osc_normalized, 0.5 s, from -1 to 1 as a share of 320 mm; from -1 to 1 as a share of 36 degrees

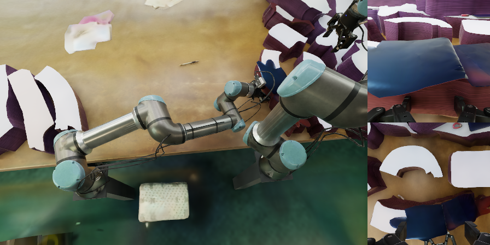R 440 -696 378, 0 5 -100, -100 0 0, 86. L 409 -528 55, 17 -82 -54, -98 -20 0, 68. Camera -180 3 1058, 41 -3 -91, -9 -100 -1

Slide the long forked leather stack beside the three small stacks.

[0.000, 0.000, 0.000, 0.000, 0.000, 0.000, -0.96, -0.044, 0.211, 0.097, 0.006, 0.002, 0.000, -0.55]
